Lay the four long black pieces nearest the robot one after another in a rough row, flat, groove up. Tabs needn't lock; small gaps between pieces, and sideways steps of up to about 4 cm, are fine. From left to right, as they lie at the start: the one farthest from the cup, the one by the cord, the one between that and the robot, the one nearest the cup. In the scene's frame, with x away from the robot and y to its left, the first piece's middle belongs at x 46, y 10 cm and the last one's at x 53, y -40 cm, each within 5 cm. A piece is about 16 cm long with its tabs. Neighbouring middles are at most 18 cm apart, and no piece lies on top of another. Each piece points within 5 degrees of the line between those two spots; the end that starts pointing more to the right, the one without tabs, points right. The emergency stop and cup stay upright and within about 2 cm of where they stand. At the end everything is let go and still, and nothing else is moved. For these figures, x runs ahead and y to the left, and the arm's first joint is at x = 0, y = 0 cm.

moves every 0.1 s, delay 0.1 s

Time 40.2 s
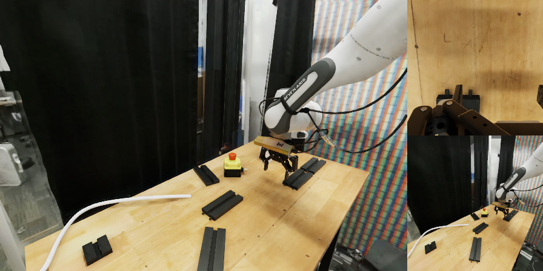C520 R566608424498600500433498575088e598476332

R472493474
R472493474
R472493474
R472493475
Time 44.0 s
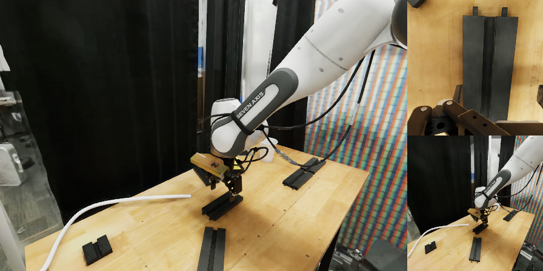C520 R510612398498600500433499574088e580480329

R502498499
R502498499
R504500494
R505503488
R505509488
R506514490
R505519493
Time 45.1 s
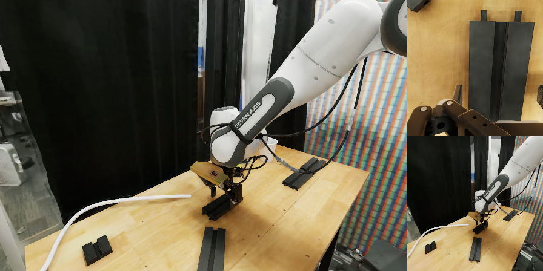C520 R510619396500600499433501574088e578483330

R503499499
R503498499502501500460
R503498499502501500460
R504498498501501499460
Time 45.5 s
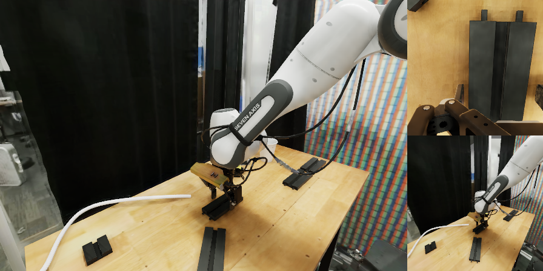C520 R510619396500600499433501574079e578483331

R504498498501501499460
R504498498501501499460
R504498498501501499460
R504498498501501499460
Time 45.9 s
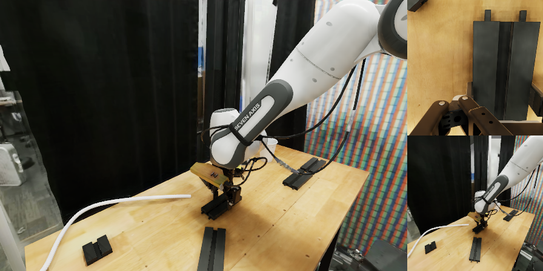C520 R510619396499600499433501574064e578483331

R504498498
R504498498
R504498498
R504498498
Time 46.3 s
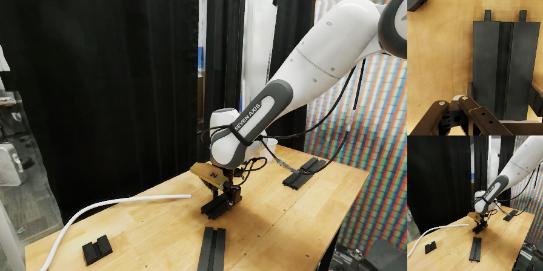C520 R510619396500600499433500575064e578483330

R505483498
R507467499
R515461501
R524461501
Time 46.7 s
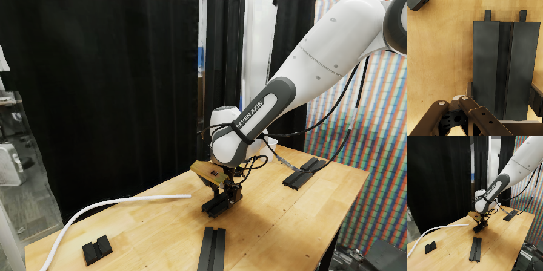C520 R511616396500600500434500575064e579481329

R533470502
R539480502
R542489503
R542494504
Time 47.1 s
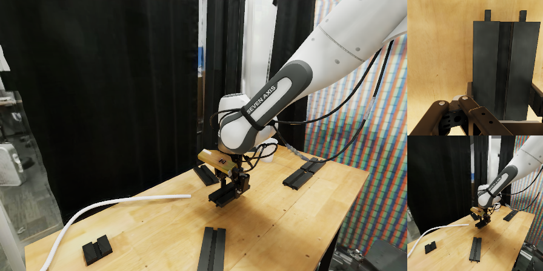C520 R518608398500600501436499577064e585476325

R541496504
R539496505499497501490
R537496505499497502490
R536495506500497502490
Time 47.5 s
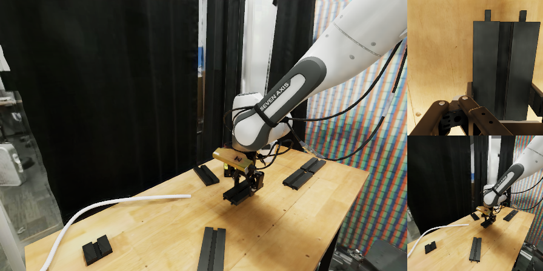C520 R531608399502600500436501577064e590474323

R536495507500497503490
R535495507500497503490
R535496508500497503490
R535496508500498503490
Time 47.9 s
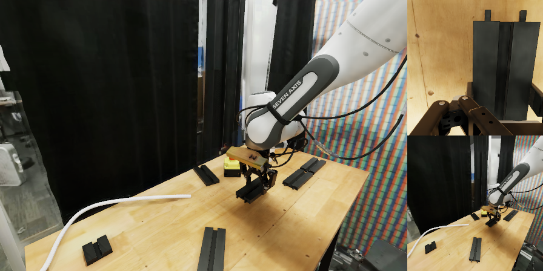C520 R542607401502600500436502577064e594472322

R535497508500498503490
R534498508500497503490
R534500507500497503490
R533503507500497503490
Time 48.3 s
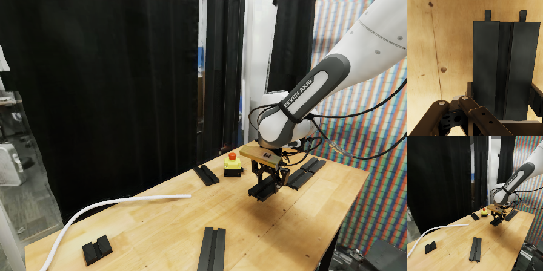C520 R554608403503600500436502577064e598471321

R522502506500497503490
R516507505500497503490
R511511505500497503490
R509513505500498503490
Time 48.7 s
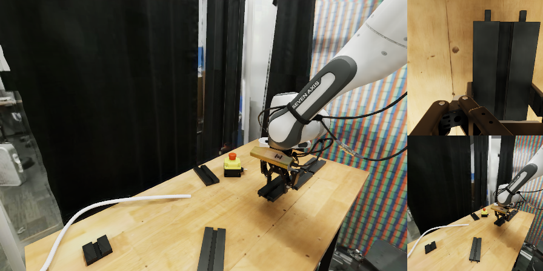C520 R562609404503600500436502577064e600471321

R506511505500498503490
R502512506500498503490
R499513507500498503490
R498513507500498503490
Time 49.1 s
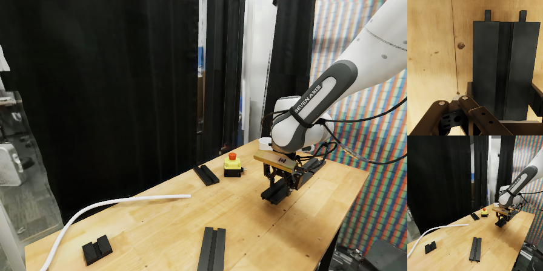C520 R565612404502600500436501577064e599471322

R498514507500498503490
R498514507500498503490
R498513507500498503490
R498512506499498502490
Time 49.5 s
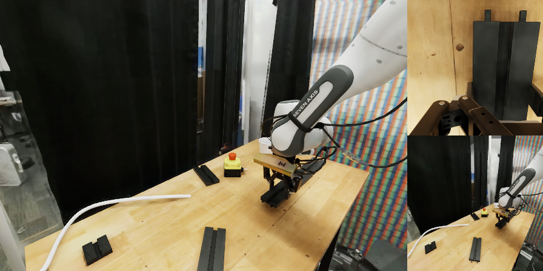C520 R565616404502600500436501577064e598472324

R498509506499498502490
R497506507500498502490
R496504508500498503490
R496503508500498503490
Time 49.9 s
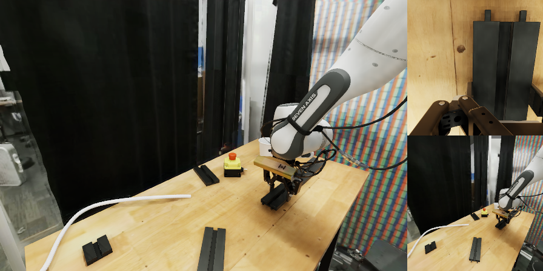C520 R565618403502600500436502577064e598473325

R497502508500498503490
R497502507500498503490
R497502507500497503490
R497502507500497503490
R497502507500498502490
R497503507500498502490
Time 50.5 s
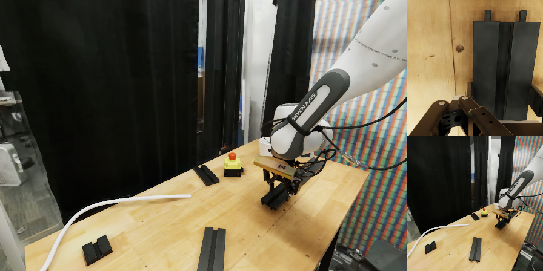C520 R565618404502600500436501577064e597473325

R497503507500498502490
R497503507500498502490
R497502507500498502490
R497502507500498502490
R497502506
R497502506
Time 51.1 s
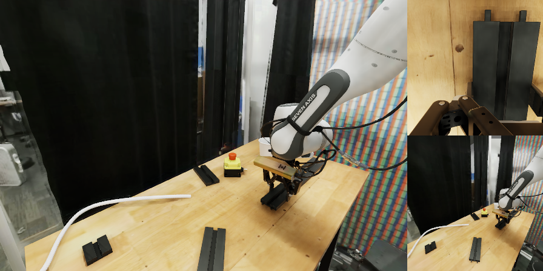C520 R565618404502600500435501576064e597473325

R497502506
R497502506499499502524
R497501506499499502524
R496485505500498502524
R494469503500498502517
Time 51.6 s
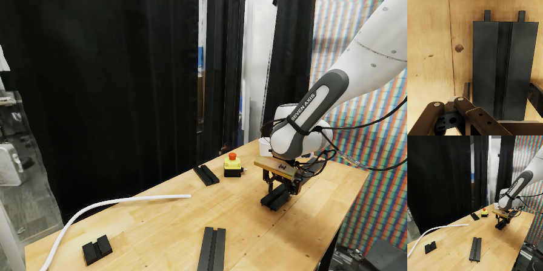C520 R565618404501600500435501576076e598472325

R487464495499496501507
R481463486499494501500
R475471477498492500500
R472480472498490499500
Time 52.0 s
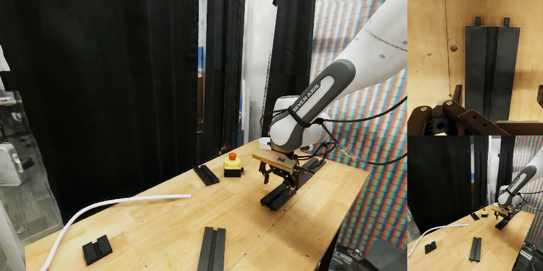C520 R561610404499600501433498574088e599471321

R472489469498490499500
R474494468498490499500
R476496468499490498500
R476496469499490498500
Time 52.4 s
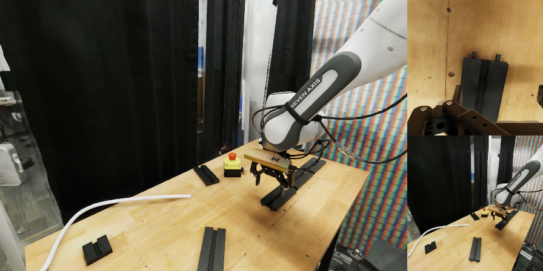C520 R551607397499600501426498568088e599469317

R476495469499490498500
R475495470500490498500
R476495470500490498500
R476495471500491498500
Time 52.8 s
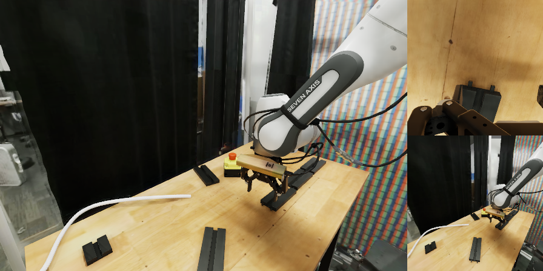C520 R542608389499600500420499560088e598469315

R476495471500491499500
R476495472500491499500
R475495472500491498500
R475495472500491498500
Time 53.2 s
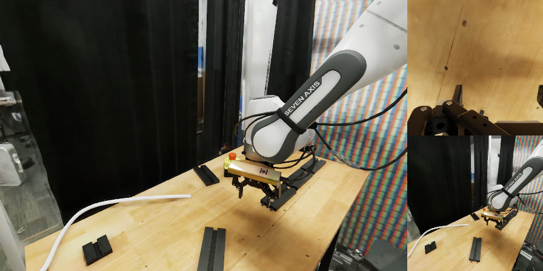C520 R533607381499600500414499552088e596469314

R475496472500492498500
R474496473500492498500
R474496474500492498500
R473496475500492498500
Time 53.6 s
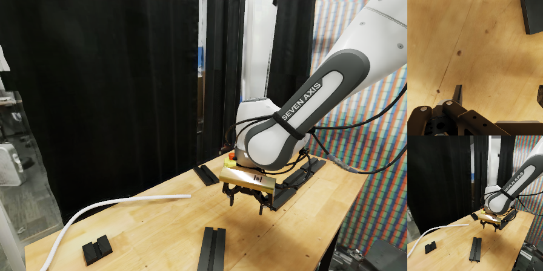C520 R525607373498600500410499543088e595469312

R471496476501492498500
R470496477501492498500
R470497477500492498500
R469499477500492498500
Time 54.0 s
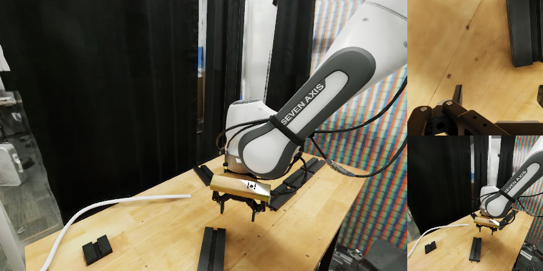C520 R517606365498600500406498534088e593469310

R469501478500492497500
R469502478500492497500
R478502485500495497500
R480503486499496497500
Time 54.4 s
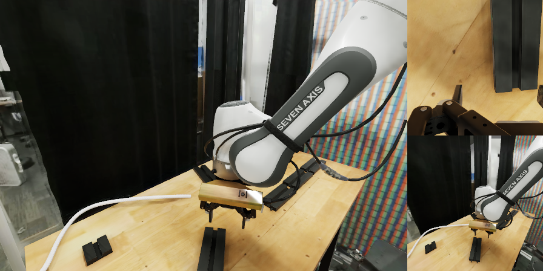C520 R508606358497600500403497525088e590470310

R482503488499496497500
R482503488500496497500
R485503491500497497500
R487505493500498497500
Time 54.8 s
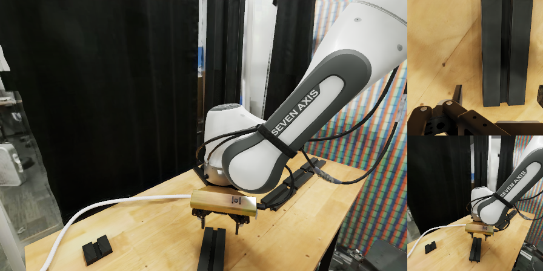C520 R503607354497600500402497521088e588471310

R490506495500498497500
R491507496500499497500
R490507495500499497500
R490507495
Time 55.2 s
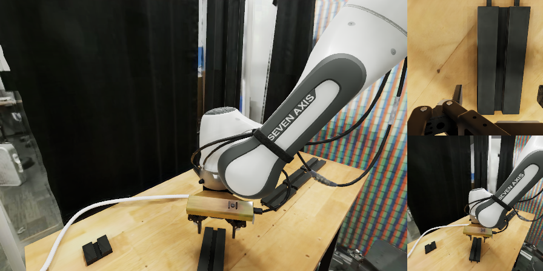C520 R501609352498600500402498518088e586471311

R489506495500499498500
R490506496
R491504498
R493502500
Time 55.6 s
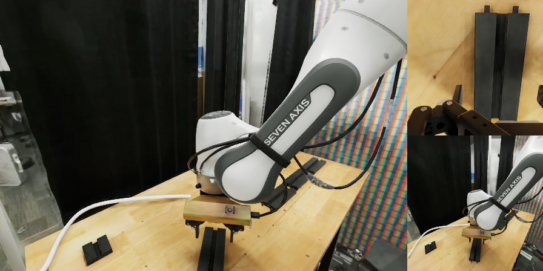C520 R499611350499600499401499516088e584472312

R494501500
R494500501
R495500500
R495500500
R495501500
R495501500
R495501500
R495500500
R495500500
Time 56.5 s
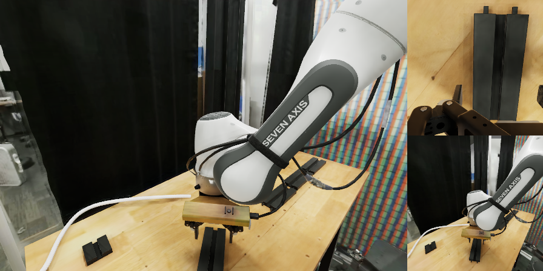C520 R499611350499600499401499516088e584473312

R495500500
R496500500
R497500500
R497500500
R498500500
R498500500
R498500500
R498500500
R498500500
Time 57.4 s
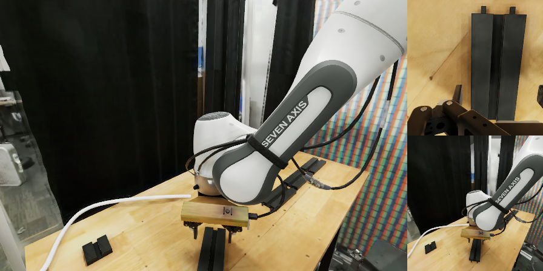C520 R498611350499600499401499516088e583473312

R498500500
hold
hold
hold
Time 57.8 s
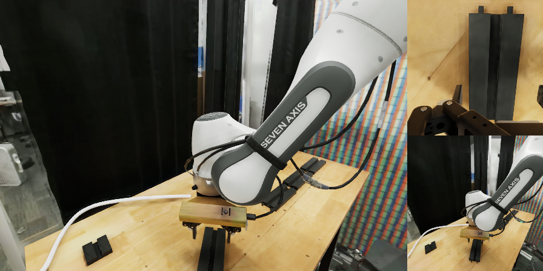C520 R498611350499600500401499517088e583473313

hold
hold
hold
R502508496
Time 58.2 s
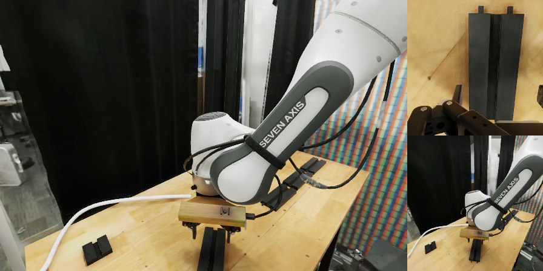C520 R498611350500600500401500517088e582473313

R503517492
R503524493
R502528495
R501522498
R501514500
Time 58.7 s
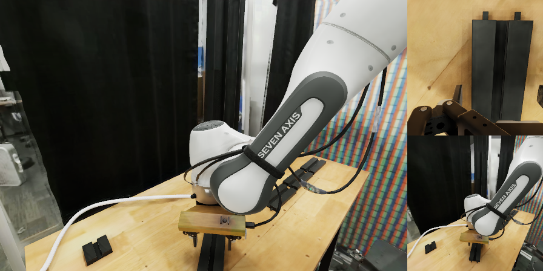C520 R498617348502600499401502517088e580475314

R500507501
R500502502
R500500503502500502460
R500500502502500502460
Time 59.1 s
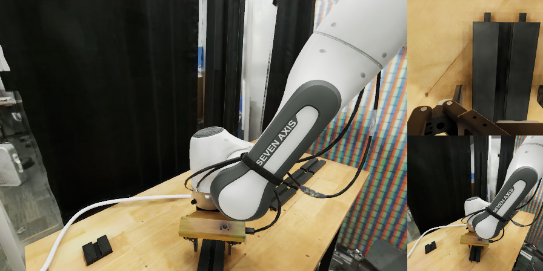C520 R498619348502600498401502517087e578476315

R500500502502500502460
R500500502501500503460
R500500502501500503460
R500500503501500503460
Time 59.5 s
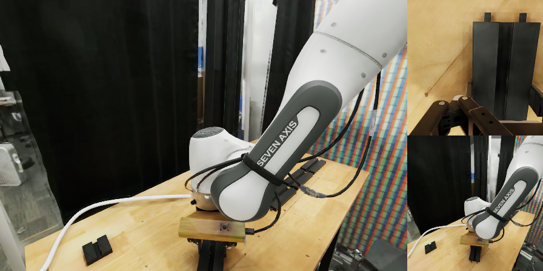C520 R498619348502600499401502516064e578476315

R500500503501500503460
R500500503
R500500503
R500500503
R502500502
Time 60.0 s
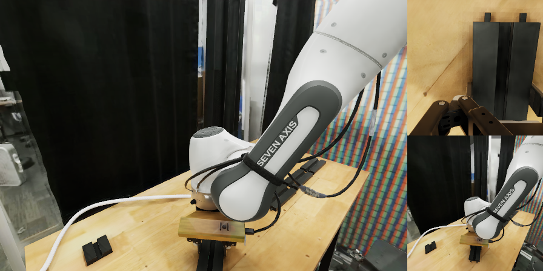C520 R498619348501600499401501517064e578476315

R504484502501501501490
R506468502
R513462508500507500490
R522461511500511500490
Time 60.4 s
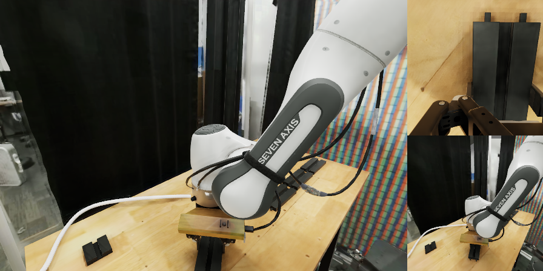C520 R497616350500600501402499518064e580475315

R531469516499516499490
R536478518498519499490
R538487519498520499490
R538492519498521499490
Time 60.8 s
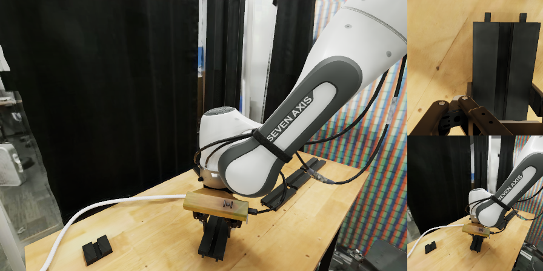C520 R503609356499600502405498531064e586472312

R537494518498521499490
R535494518498521499490
R534494518498521500490
R533494518498521500490
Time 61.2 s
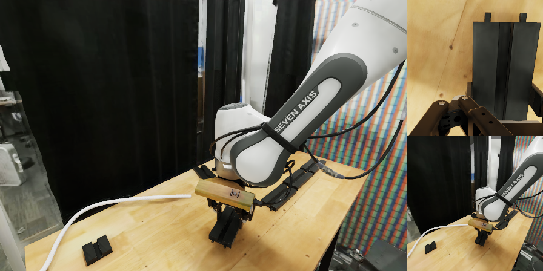C520 R513608364500600502413499550064e590470312

R533495518498521500490
R532495518498521501490
R531498518499520501490
R530501518499518501490
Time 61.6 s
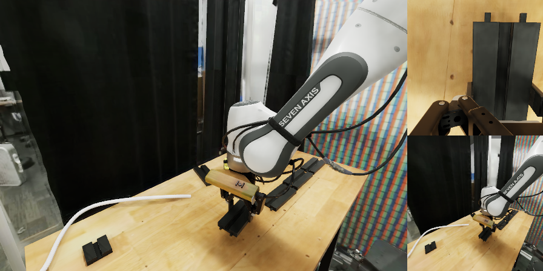C520 R522608371501600501425500566064e592470312

R521501511499512501490
R516506508499507501490
R512510505499504502490
R510513505499503502490
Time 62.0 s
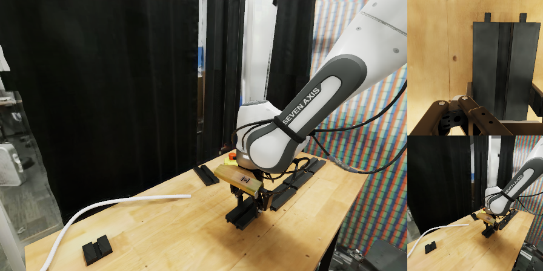C520 R529610376501600501433500574064e594469313

R507512503
R504513502
R501512501
R500512500
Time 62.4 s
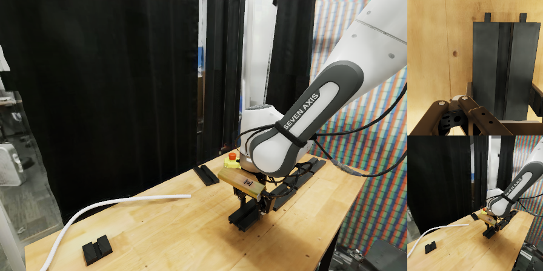C520 R531613377501600501434500576064e593470315

R500512500
R500512500
R500512500
R500511500
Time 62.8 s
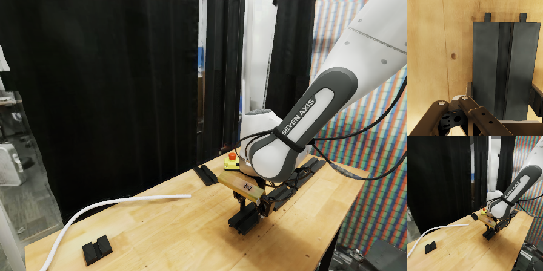C520 R531616377501600501434500576064e591471317

R500508500
R500505500
R500502500
hold
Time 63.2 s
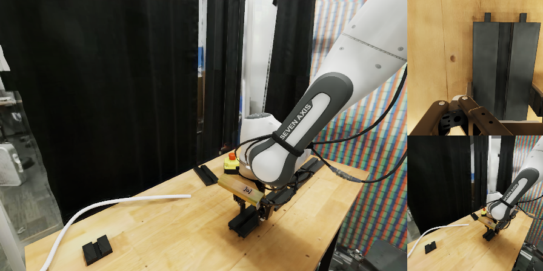C520 R531619377501600501435500576064e590472318

hold
hold
R501500501499499501524
R501500500499499501524
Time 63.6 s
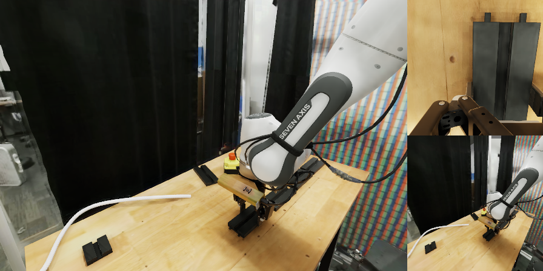C520 R531619377500600500435500576064e590472318

R500491500500499500524
R500482499500499500517
R499464499500499500507
R500447498
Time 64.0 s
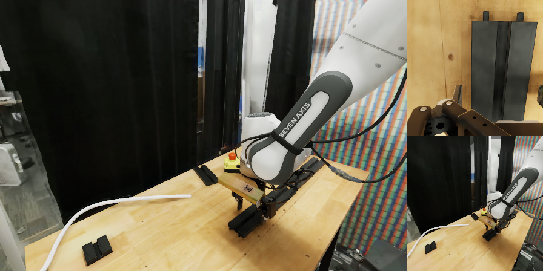C520 R531617378500600501435499576088e591471317

R502431497
R503421496
R503419495
R504421494
